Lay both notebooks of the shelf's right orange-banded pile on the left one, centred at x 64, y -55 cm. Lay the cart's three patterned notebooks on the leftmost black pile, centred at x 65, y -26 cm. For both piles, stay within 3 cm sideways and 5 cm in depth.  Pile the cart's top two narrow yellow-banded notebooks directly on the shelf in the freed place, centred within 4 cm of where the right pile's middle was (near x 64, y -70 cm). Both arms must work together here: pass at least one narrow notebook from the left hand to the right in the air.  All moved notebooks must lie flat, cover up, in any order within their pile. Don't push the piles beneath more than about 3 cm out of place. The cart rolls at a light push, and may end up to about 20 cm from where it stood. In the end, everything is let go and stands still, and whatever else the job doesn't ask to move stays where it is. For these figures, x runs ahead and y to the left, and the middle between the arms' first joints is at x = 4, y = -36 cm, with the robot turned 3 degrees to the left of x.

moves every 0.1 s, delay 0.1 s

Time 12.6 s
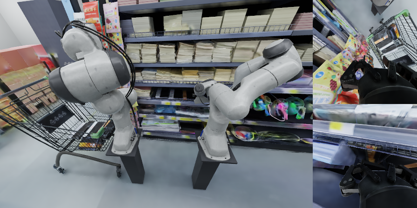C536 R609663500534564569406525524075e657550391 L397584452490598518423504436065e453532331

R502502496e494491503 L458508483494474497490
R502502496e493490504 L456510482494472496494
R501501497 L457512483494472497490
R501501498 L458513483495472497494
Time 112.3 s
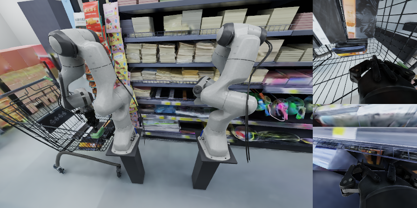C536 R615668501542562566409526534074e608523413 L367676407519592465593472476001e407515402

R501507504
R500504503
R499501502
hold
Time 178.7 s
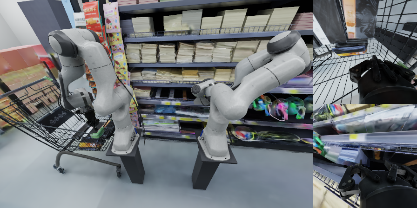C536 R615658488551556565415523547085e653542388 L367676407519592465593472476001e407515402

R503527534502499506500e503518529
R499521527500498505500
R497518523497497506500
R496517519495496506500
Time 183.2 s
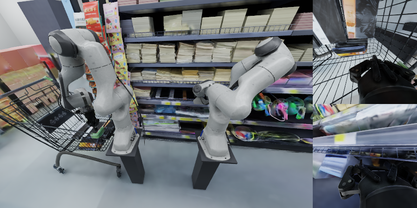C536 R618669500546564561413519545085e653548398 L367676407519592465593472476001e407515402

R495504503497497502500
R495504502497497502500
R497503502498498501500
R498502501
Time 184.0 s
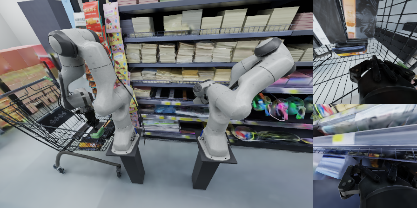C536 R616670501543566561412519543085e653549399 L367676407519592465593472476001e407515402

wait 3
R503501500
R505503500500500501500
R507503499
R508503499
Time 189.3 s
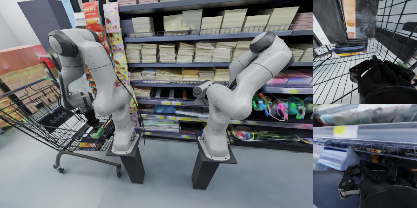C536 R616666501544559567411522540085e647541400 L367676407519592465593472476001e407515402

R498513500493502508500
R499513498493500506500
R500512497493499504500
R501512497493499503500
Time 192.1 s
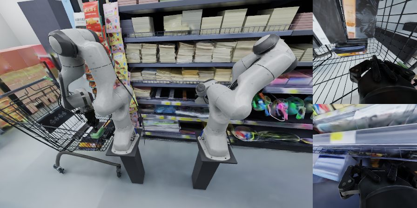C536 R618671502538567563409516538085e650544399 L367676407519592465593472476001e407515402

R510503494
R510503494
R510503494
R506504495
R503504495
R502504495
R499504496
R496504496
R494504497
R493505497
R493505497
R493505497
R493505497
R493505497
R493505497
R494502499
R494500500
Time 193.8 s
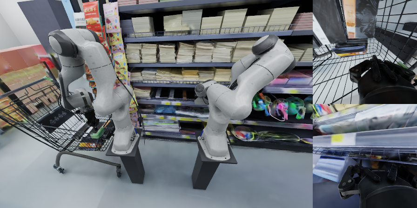C536 R618672501540567562410518539085e650544399 L367676407519592465593472476001e407515402

R494501500
R494501500
R494501500
R494501500
R494501500
R494501500
R494501500
R494501500
R494501500
R494501500
R494501500
R497501500
R501501500
R504501499
R507501499
R508501499
R510501499
R512501498
R514501498
R515501498
R515501498
R515501498
R515501498
R515501498
R515501498
R515501498
R515501498
R515501498
R515501498
R515501498
R515501498
R515501498
R515501498
R515501498
R515501498
R515501498
R515501498
R515500497
R515499497
R516497497
R516496497
R516495497501500500500
R516494497
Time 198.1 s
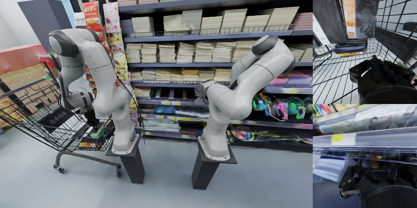C536 R618672501540568562410518539085e650544399 L367676407519592465593472476001e407515402

R516493497
R516491497502500499500
R516490497503500499500
R516488497504501499500
R516486497504501499500
R516485497505501499500
R516485497505501499500
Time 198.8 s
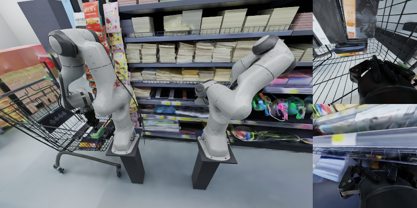C536 R618671501540567562410518539085e650544399 L367676407519592465593472476001e407515402

R516486497504501499500e494485488
R516487498504501499500e494485489
R516487498504501499500
R516487498504501499500
R516487498504501499500
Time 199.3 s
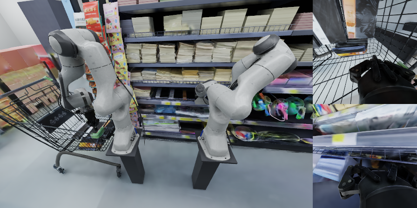C536 R618671500540567563410518539085e650544398 L367676407519592465593472476001e407515402

R515488498504502499500
R514489499503502499500
R511492501
R508494503
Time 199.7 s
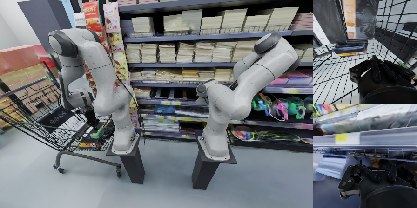C536 R620669499541566564410517540085e649542396 L367676407519592465593472476001e407515402

R506495504
R505496505
R505497505
R505497505
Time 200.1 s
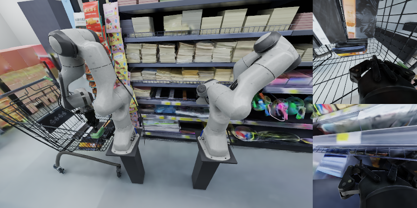C536 R621669499541565564410517540085e648541396 L367676407519592465593472476001e407515402

R505498505
R505498505
R505498505
R505498505
R505498505
R505498505
R505498505
R505496505501499497500
R505495506500497495500
R505494506500496492500
R505493506499495491500
R505494507498494489500
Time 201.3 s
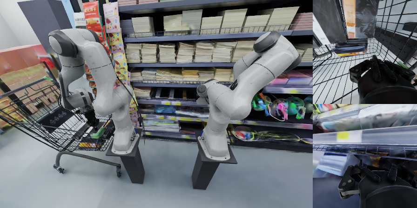C536 R621667499541564565410520538085e647539396 L367676407519592465593472476001e407515402

R505494507498493488500
R505494507498493487500
R505494507499493486500
R504494507499494485500
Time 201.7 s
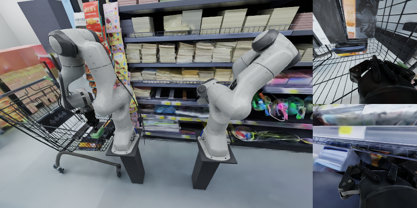C536 R621665500542561567409527532085e645537397 L367676407519592465593472476001e407515402

R504495506499494484500e482491515
R504495506498494484500e481491516
R504495506498494484500
R504494506498494484500
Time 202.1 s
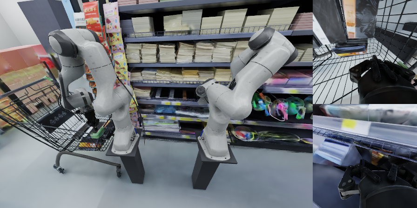C536 R621664500545557569411538526085e641534399 L367676407519592465593472476001e407515402

R504495506499495485500
R504495505499495486500
R504496505499496486500
R504496505498496486500
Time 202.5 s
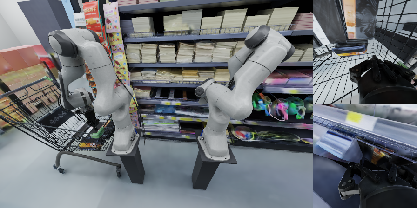C536 R621661501547553571414547522085e638532401 L367676407519592465593472476001e407515402

R504496505498496486500e485496514
R504496504498497486500e484496514
R504496504499497486500
R504495503499498486500
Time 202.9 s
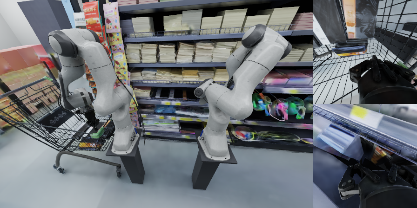C536 R621660502549548572419555519085e634530402 L367676407519592465593472476001e407515402

R503496502498498487500
R499498501498497488500
R494499500497497489500
R490502500497497492500e489500513
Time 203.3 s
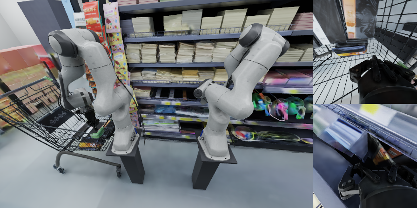C536 R625657502554543573425563518085e632529404 L367676407519592465593472476001e407515402

R488503501498497494500e491501512
R488503502498498495500
R489503502498498496500
R489503502498498497500
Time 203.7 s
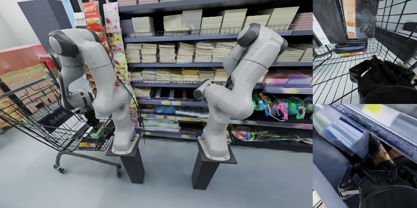C536 R625657502554542573426565517085e630528405 L367676407519592465593472476001e407515402

R489503502498498497500
R489503502498499498500
R490503502
R492503502
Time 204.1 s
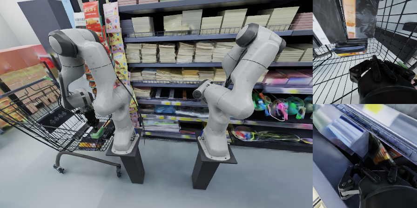C536 R622657502554541573428567516085e629528406 L367676407519592465593472476001e407515402

R496502501
R500502501
R501502501
R501502501
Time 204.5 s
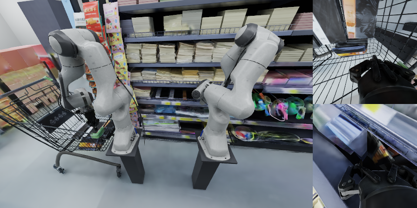C536 R622657502554541573428568515085e629529407 L367676407519592465593472476001e407515402

R501502501
R501502501
R501502501
R501502501
R501502500
R501502500
R501502499
hold
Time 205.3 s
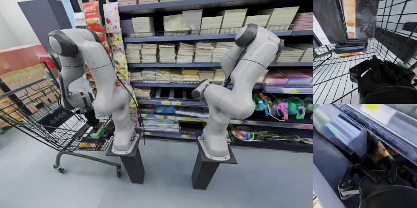C536 R622657503554542573427567516085e629529407 L367676407519592465593472476001e407515402

hold
hold
hold
hold
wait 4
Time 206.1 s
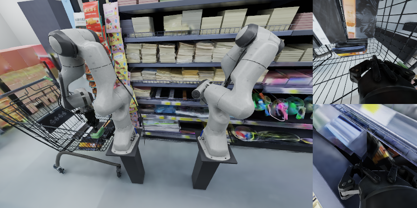C536 R622658502555542573427567516085e630529407 L367676407519592465593472476001e407515402

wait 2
R496499499500499499489
R493498499500498498489
R491497498500498497481
R491496498501498497490
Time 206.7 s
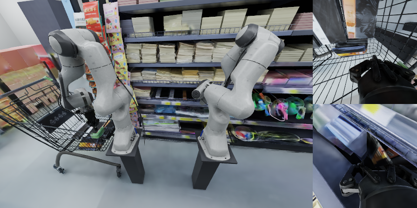C536 R622658502554542573428568514072e630529407 L367676407519592465593472476001e407515402

R490496498502498496482
R491495498503498495491
R491494499503497494487e486496508
R492494499503497494495e485496509
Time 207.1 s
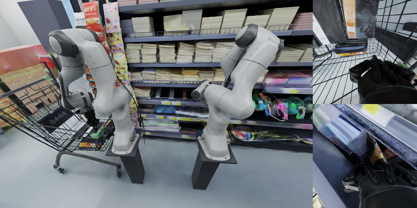C536 R620658501554541573429570513051e629529408 L367676407519592465593472476001e407515402

R493494500503497493490
R495492500504497492494
R496491500504497492490
R497491500504497492495
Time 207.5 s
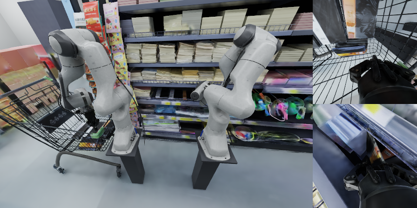C536 R619658501555538575432573513040e628530409 L367676407519592465593472476001e407515402

R498492499503497493492e481493507
R499492499503497493500e480493506
R499491499503497492493
R500488500504497492500
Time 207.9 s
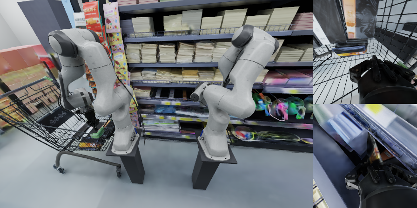C536 R619658501555536575435575511034e627530410 L367676407519592465593472476001e407515402

R501488499504497492492
R502488499504497492500
R502489499503497492494e479491504
R502489499503497493500e478490504
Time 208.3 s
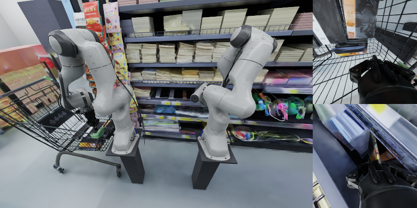C536 R621658500556533576439578510024e625529412 L367676407519592465593472476001e407515402

R501488500503497493495
R501486500504497493500
R499488500504497494488
R497491501504498495492
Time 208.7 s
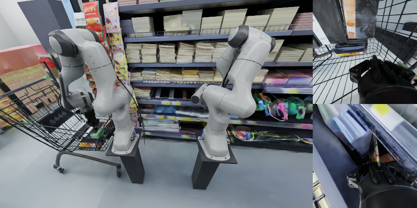C536 R622658500556532577441580510019e623529412 L367676407519592465593472476001e407515402

R496492501504498496481
R495492502504498497488e484495505
R495493502503498498490e485495504
R495492502503498498492
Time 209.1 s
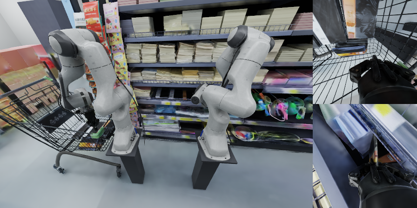C536 R621658499556530577443582510009e622529413 L367676407519592465593472476001e407515402

R496492502503499499492
R496492502504499499492
R496492502504499499492
R497491502504499500492
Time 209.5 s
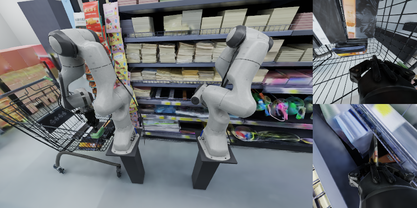C536 R621658500556529578444582510009e621529414 L367676407519592465593472476001e407515402

R498492501
R500494499
R502497498
R502500498
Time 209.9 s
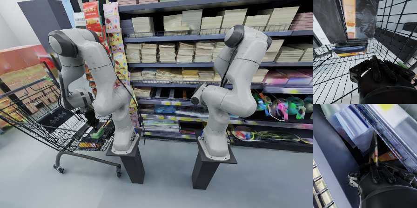C536 R620655500555527579443582511009e619528414 L367676407519592465593472476001e407515402

hold
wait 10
R496500502499500498492
R492499503499500497492
R481497506498501495492
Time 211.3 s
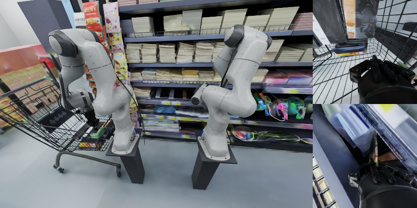C536 R620655500555527579444582512009e619528414 L367676407519592465593472476001e407515402

R471496509497501494492
R462497511497502493492
R459497513497502493492
R458499514497503494492
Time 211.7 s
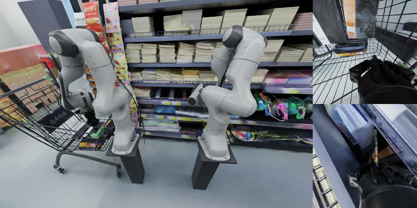C536 R612653502556524579448584512009e616529418 L367676407519592465593472476001e407515402

R459501514496503494492
R459502514496504495492
R458503513496504495492e501529528
R457503513496504496492e503532529
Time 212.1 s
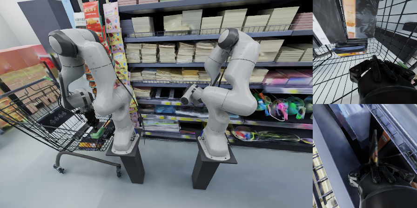C536 R598652506558521579452587512009e614535425 L367676407519592465593472476001e407515402

R457505512495505496492
R460506512495505497492
R461506511495504497492e501535527
R465505509496504498492e503534524
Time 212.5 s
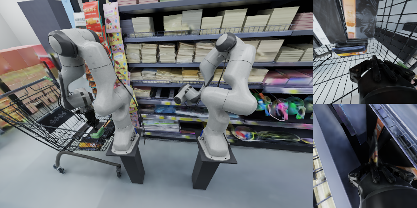C536 R588652509559520578454588513009e613541431 L367676407519592465593472476001e407515402

R470506507496504498492
R475507506495504499492
R477506505495503499492e505529516
R479504504496503499492e506527513
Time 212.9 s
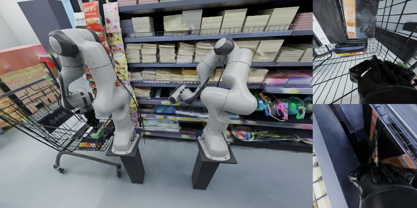C536 R580653511561520577455588513009e614549436 L367676407519592465593472476001e407515402

R484503503496502499492
R486504503496502499492
R487502504497501499492
R486500505497501499492e508522508
